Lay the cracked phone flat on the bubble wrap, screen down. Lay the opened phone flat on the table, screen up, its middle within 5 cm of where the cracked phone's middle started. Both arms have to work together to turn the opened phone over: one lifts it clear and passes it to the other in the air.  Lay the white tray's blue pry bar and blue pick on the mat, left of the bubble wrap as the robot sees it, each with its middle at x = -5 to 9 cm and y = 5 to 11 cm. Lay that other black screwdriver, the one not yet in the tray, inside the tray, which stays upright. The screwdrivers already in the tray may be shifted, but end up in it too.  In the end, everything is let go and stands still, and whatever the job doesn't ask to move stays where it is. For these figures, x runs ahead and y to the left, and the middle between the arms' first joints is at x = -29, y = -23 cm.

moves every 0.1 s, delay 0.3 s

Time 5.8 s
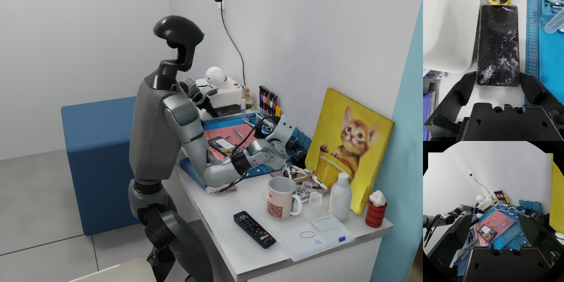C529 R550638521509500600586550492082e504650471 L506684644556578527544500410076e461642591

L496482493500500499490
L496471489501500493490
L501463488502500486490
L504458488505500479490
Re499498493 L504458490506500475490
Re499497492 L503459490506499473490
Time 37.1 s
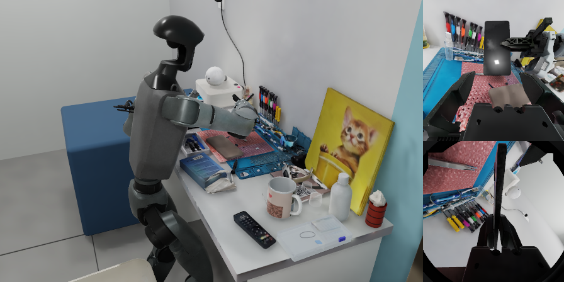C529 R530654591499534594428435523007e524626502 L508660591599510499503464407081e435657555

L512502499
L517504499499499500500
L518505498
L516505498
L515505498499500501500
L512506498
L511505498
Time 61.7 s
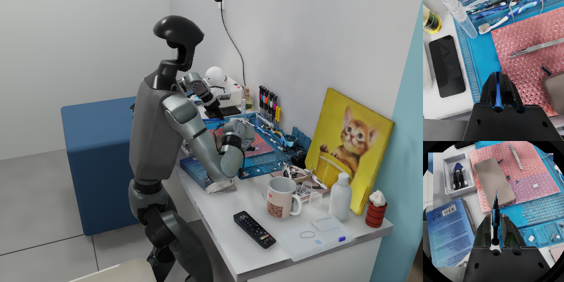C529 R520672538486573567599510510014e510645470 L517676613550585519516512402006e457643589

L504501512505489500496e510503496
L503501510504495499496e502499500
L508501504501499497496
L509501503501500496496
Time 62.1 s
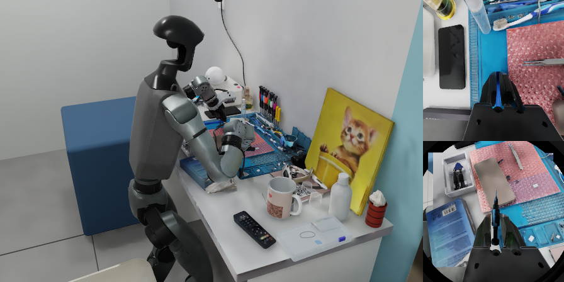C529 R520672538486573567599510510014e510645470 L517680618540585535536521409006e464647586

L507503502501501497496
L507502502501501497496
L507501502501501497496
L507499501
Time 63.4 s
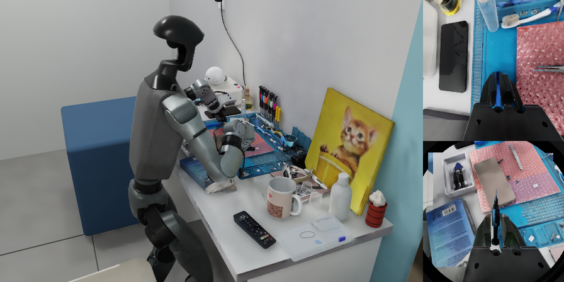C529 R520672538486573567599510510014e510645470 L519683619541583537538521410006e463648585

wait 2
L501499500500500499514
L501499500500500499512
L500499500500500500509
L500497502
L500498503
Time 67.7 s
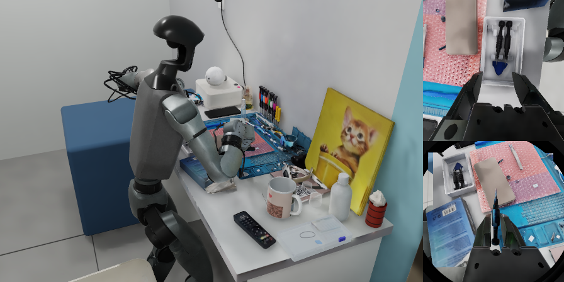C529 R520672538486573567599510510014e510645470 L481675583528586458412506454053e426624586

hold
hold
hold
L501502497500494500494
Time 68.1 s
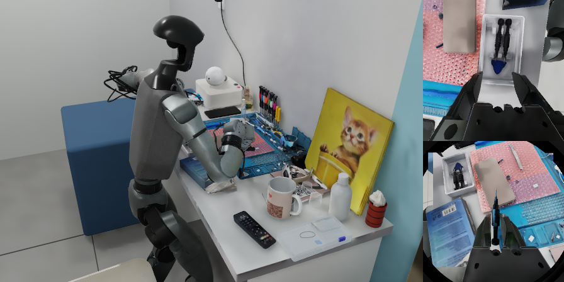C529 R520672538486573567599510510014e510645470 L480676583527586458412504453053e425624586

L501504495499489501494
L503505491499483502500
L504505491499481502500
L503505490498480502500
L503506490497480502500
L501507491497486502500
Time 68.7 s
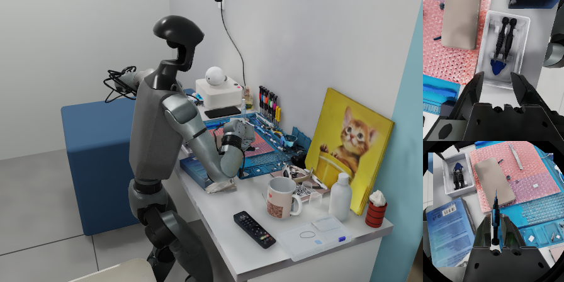C529 R520672538486573567599510510014e510645470 L481678581532587464423502436048e423625584

L500508492497491502500
L500508494498496500500
L501508495
L501508496
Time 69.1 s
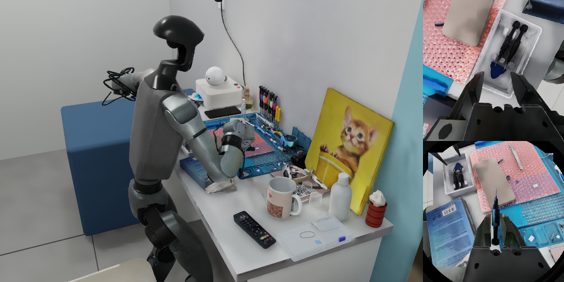C529 R520672538486573567599510510014e510645470 L481680580536588468434499425048e422626582

L500509498
L499508498
L500507498
L500504498
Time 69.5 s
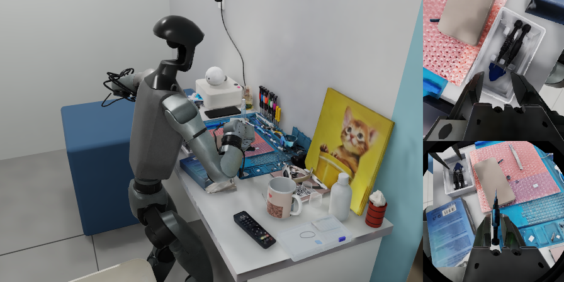C529 R520672538486573567599510510014e510645470 L482682579537587467435499424048e422627582

L500503498
L500501498500500500476
L500501498500500500476
L500501498500500500485
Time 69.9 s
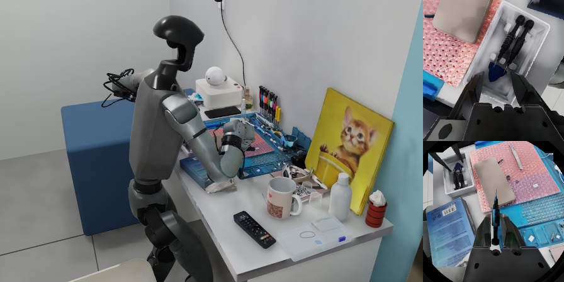C529 R520672538486573567599510510014e510645470 L481684579537587467435499424043e422628582

L500501498500500500493
L499501498500500501494
L499501498499500501494
L499501498499500501504
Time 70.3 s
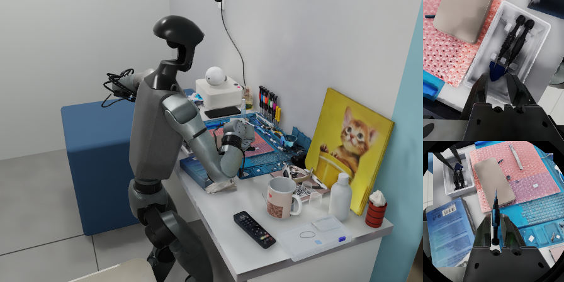C529 R520672538486573567599510510014e510645470 L482684579537587467435499424030e422628582

L499501498
L499502498
L499502498
L499501499
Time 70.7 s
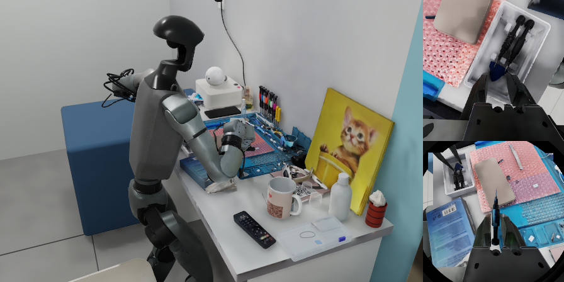C529 R520672538486573567599510510014e510645470 L482684579537587467435499424030e422628582

hold
L498501499
L499501499
L498501499500500500516
L498501499500500500516
L499501499500500500512
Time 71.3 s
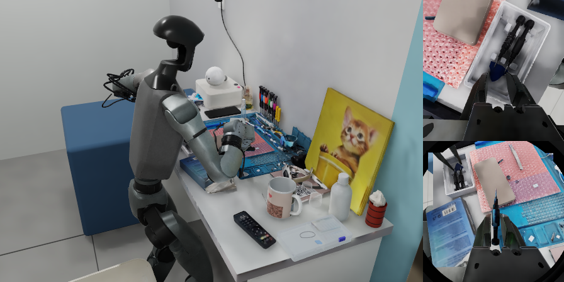C529 R520672538486573567599510510014e510645470 L482684579537587467435499424030e423628582

hold
hold
hold
hold
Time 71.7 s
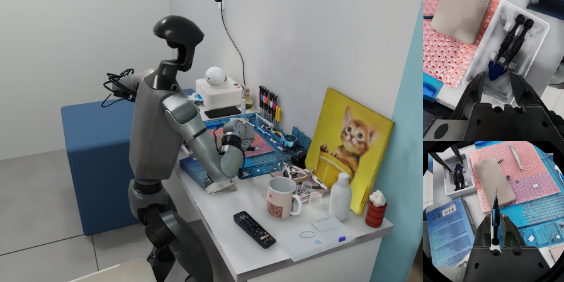C529 R520672538486573567599510510014e510645470 L482684579537587467435499424045e422628582

L500498500500498500500
L500497499500496500500
L501496498500493500500
L502496497500491500500
L502497497499493500500
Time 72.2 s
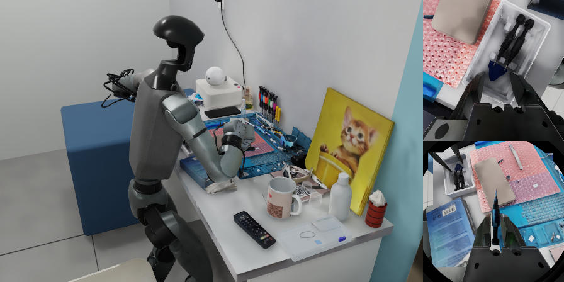C529 R520672538486573567599510510014e510645470 L481684579537587468436499423045e422628581

L503497498499497499500
L502497499
L503497499
L503497499
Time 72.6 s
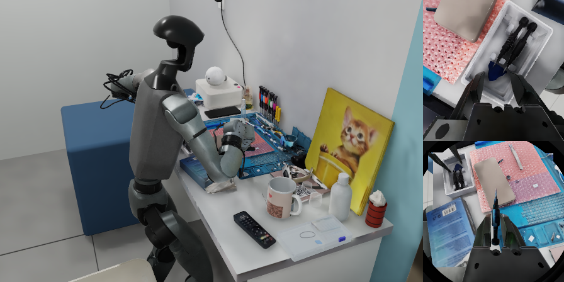C529 R520672538486573567599510510014e510645470 L481684578538588471443498418045e421629580

L503497499
L503497499
L502498499
hold
hold
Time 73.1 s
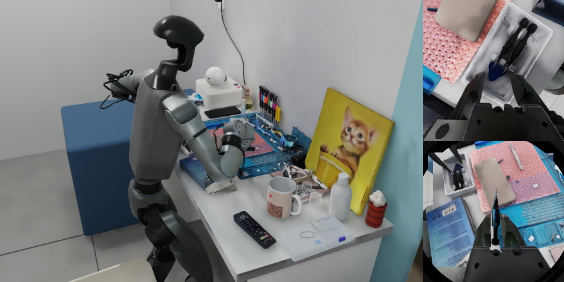C529 R520672538486573567599510510014e510645470 L482683578539587471443498418045e421629580

hold
L500501500
L500503500
L499504500
L498505500
L497504501
L498503501
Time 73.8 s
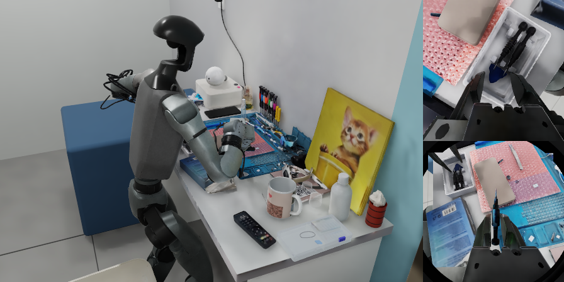C529 R520672538486573567599510510014e510645470 L482683577540587470443499418045e421629580

L498503501501500501478
L498503501501500501478
L498503501501500501487
L497503501500499502492
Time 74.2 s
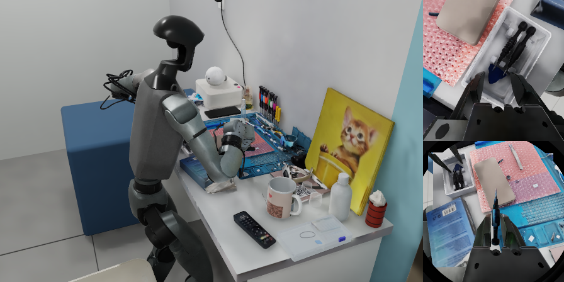C529 R520672538486573567599510510014e510645470 L482684577540586470443498418037e421629580

L495503501500499502495
L495503500
L495503500
L495504501
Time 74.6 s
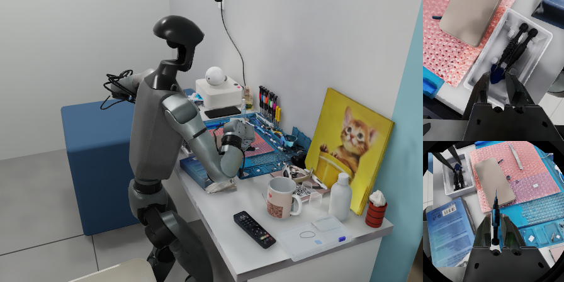C529 R520672538486573567599510510014e510645470 L483683578542586471442500418026e421629580

L496503501
L496503500
L496503500
L496503500
L496503500
L496503500
L496503500
L496503500
L497501500500501503505
L497499500501503504505
L497499499504509506509
L498498497506514506507
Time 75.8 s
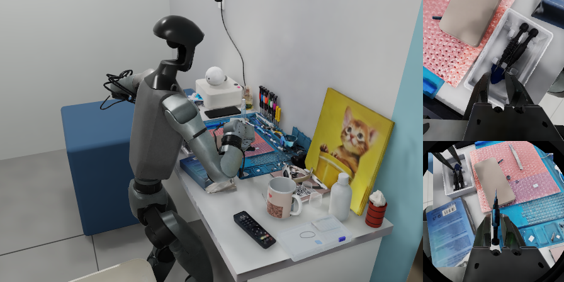C529 R520672538486573567599510510014e510645470 L483683578542586471442501419027e422629581

L500499497508518507509
L501499496508519507506
L502500496508519507509
L501500495508519507506
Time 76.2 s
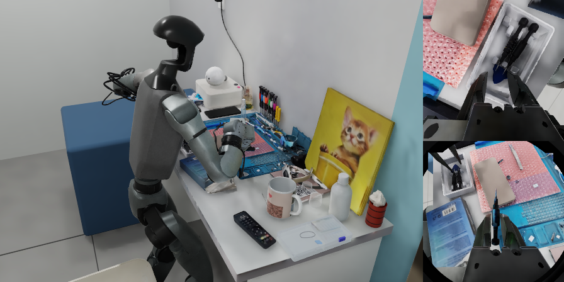C529 R520672538486573567599510510014e510645470 L482683577531591472432500427037e425626585

L501501496506516505506
L500502497504512504500
L500503498502506502500
L500504498501503501500
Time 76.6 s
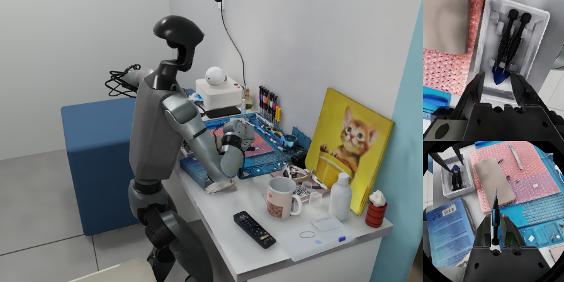C529 R520672538486573567599510510014e510645470 L482684576517596476417500444046e431623590

L499503499
L500502500
L500502500
L500502500
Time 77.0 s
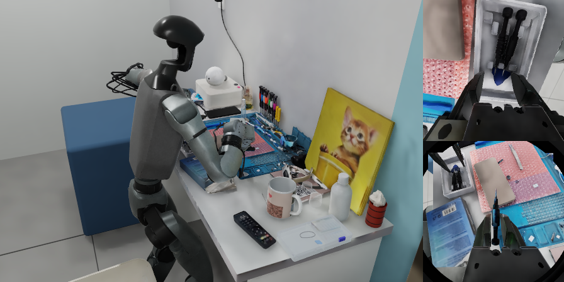C529 R520672538486573567599510510014e510645470 L482684576514596477414500448048e433623592

L500502500
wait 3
L500500500
L500498500
L500497500
L499496499
L499496498500502500500
L498497497500505500500
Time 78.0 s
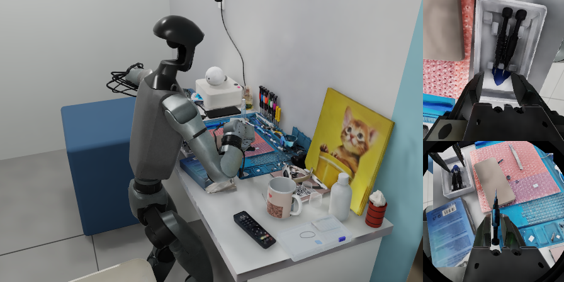C529 R520672538486573567599510510014e510645470 L482684576514596477414501448048e433622592

L499497497500507499500
L500498497500508498500
L502499499500505498500
L503500501501503498500
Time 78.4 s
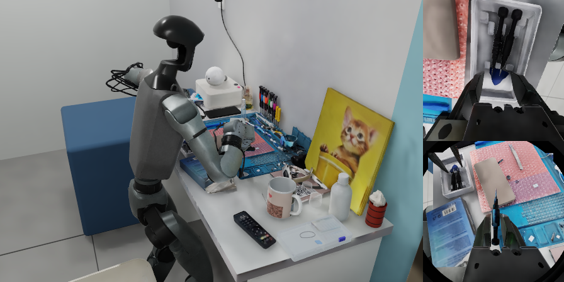C529 R520672538486573567599510510014e510645470 L480684575512596476413498450048e433622591

L503502502
L502503501
L502503501
L502502501
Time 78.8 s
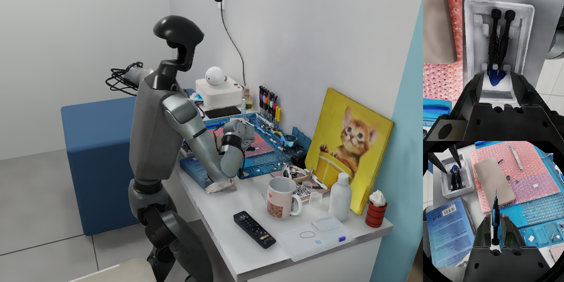C529 R520672538486573567599510510014e510645470 L479684574511596475411499454048e432621591

L502502501
L501501501
hold
hold
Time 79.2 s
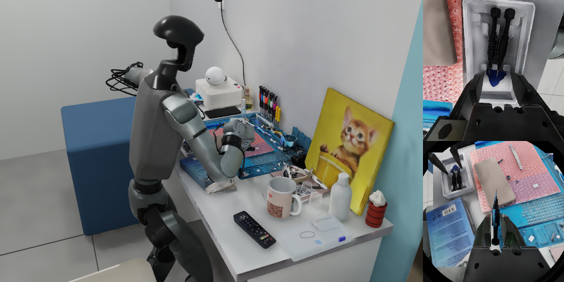C529 R520672538486573567599510510014e510645470 L480684574512596476411500455048e432621591

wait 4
L500500501
L500499501
L500498502
L501498504
L501499503
L502500503
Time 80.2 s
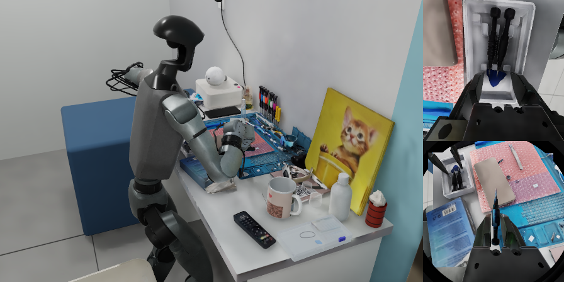C529 R520672538486573567599510510014e510645470 L480684574513596476411500455048e433621591

L502500502
L502501502
L501501501
L501502501
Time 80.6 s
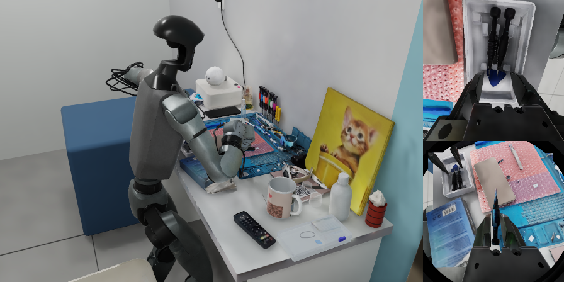C529 R520672538486573567599510510014e510645470 L480684575512596476411500455048e433621591

hold
hold
hold
hold
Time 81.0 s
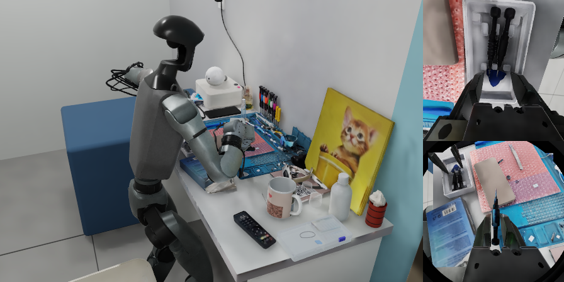C529 R520672538486573567599510510014e510645470 L481684575513596476411500455048e433621592

L500499501
L500497501
L500496501
L501495501
L502495501500501498500
L504496502501501496500
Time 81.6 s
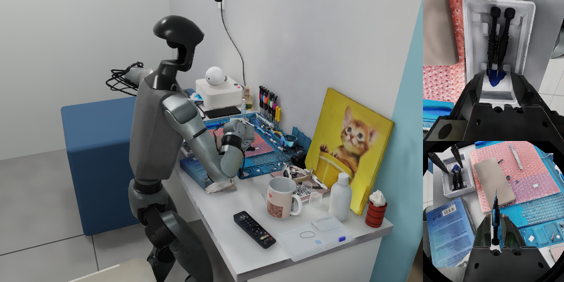C529 R520672538486573567599510510014e510645470 L480684575512596476411500454048e432621591

L505498502501501496500
L506500502501501497500
L505501501
L503503501
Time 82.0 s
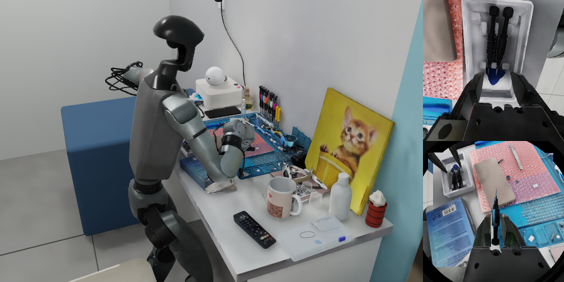C529 R520672538486573567599510510014e510645470 L479684575513596476411500454048e432621591

L502503501
L503502501
L502502501
L501501501
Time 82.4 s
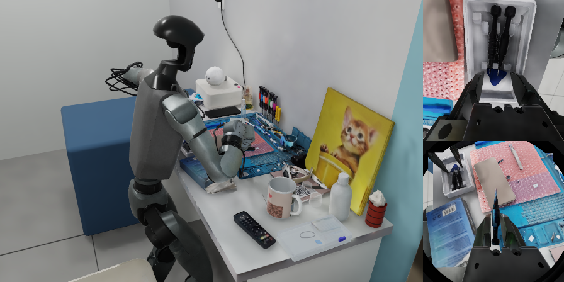C529 R520672538486573567599510510014e510645470 L480684575514596476411501454048e432621591

L500501502
L501501502
L501501502
L500501502
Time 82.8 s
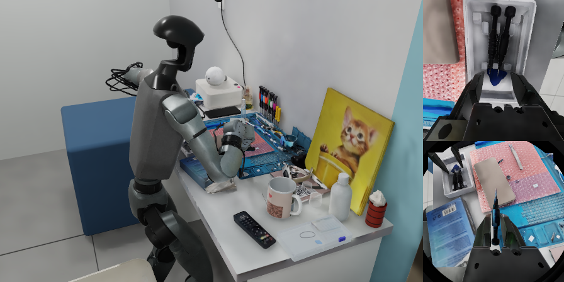C529 R520672538486573567599510510014e510645470 L481684575514596476411502455048e432621591

L500501502
L501501502
L501501502501500500479
L500501502501500500479
L500501502501499499486
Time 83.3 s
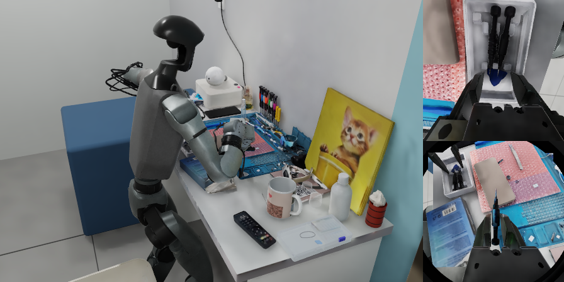C529 R520672538486573567599510510014e510645470 L481684575514596476411502455048e432621591

L501501502501499499491
L501501503501499500491
L500501503501499500491
L500501503
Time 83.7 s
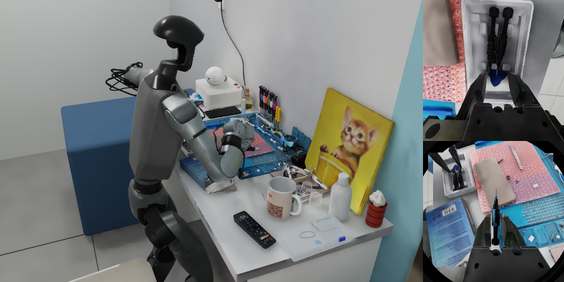C529 R520672538486573567599510510014e510645470 L481684575515596475410502456036e432621591

L501501503
L500501503
L500501502
L501501502
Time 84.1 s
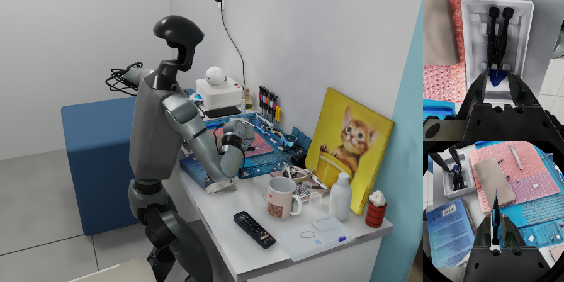C529 R520672538486573567599510510014e510645470 L481684575515596475410502456036e432621591

L501501503
L500501503
L500501503
L501499502
L501497502
L500497504
L500496505
L500496506
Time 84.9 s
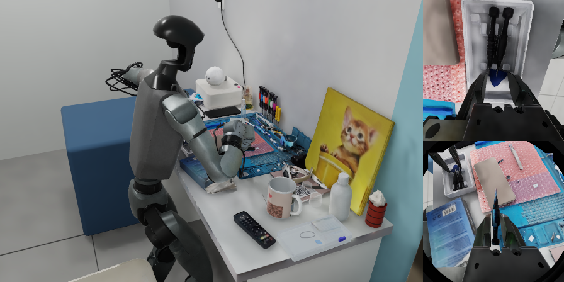C529 R520672538486573567599510510014e510645470 L480684575514596476411502455036e432621591

L501496508
L501496509
L501495510
L503488508
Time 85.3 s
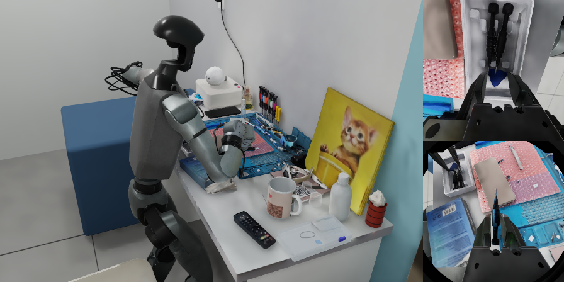C529 R520672538486573567599510510014e510645470 L479684577513596477411501454036e431620590

L504482507
L512481511500496495490
L519482513498492493490
R496498506503497504490 L526489520496486490490
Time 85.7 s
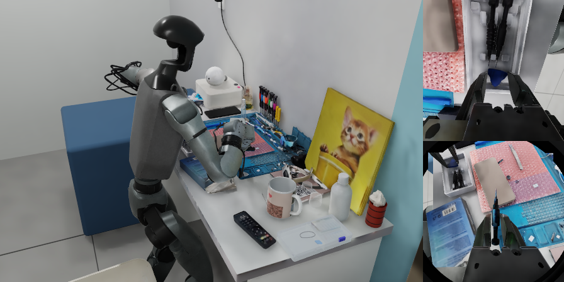C529 R520672538486573567599510510014e510645470 L478682580513597477411501454036e429620590

R491495513505494508490 L530494525495482489490
R485491521508490514490 L532499527494480489490
R482488524509489516490 L531501526493480489490
R481487525509488518490 L529502526493480490490
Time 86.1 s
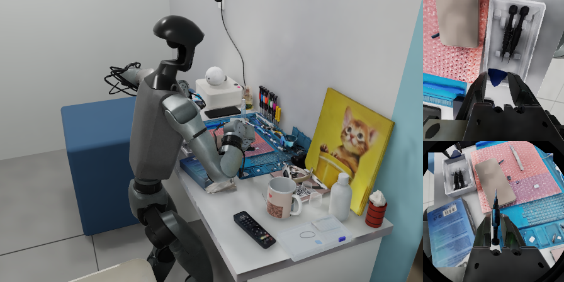C529 R519671541479569569598516514014e510645472 L487677587528593477421509440036e430622590

R480487525509487519490 L529501527493480490490
R480488525509487518490 L530500528495481492490
R479490525508488517490 L529500528496481494490
R478496525504490510490 L528499529497482498490
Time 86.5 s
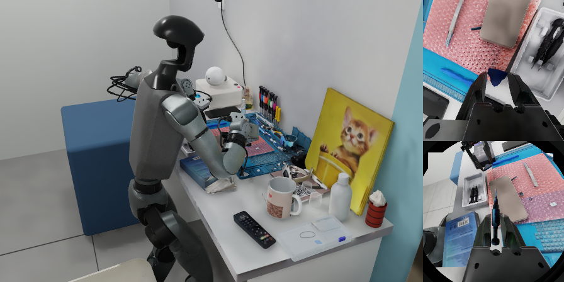C529 R513667549459557571591530528014e512646478 L497678595542588478436512424036e434627591

R476502525500492503490 L527499530497483500490
R474510525495494494490 L526499531497483502490
R474517525492496487490 L525499532498483503490
R475521524490497484490 L524500530498484503490
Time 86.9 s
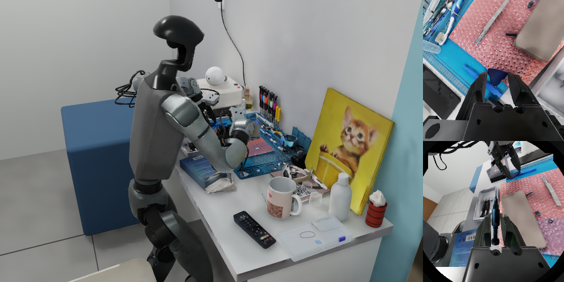C529 R506665558444545569582540541014e512646487 L508677604551585484454512412036e443631593

R475521524490497483490 L523500531498484503490
R484514515493498489490 L513501522499489503490
R487514512492499488490 L511500520500489503490
R489513512492499487490 L513497519500489502490
